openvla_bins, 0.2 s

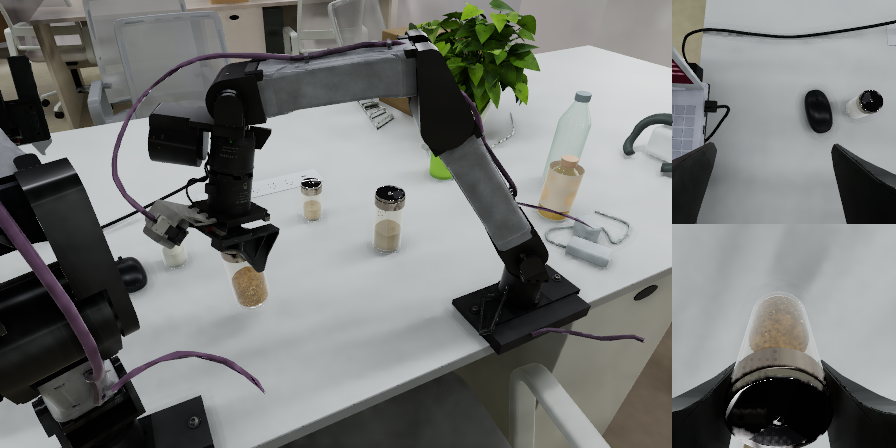R -137 51 682, -15 91 39, -75 -36 56, 56. L -418 -91 561, -37 3 93, 90 -26 36, 87. Camera 560, -1 -82 -58

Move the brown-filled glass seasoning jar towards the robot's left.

126 138 133 128 106 112 45 128 128 128 128 128 128 255
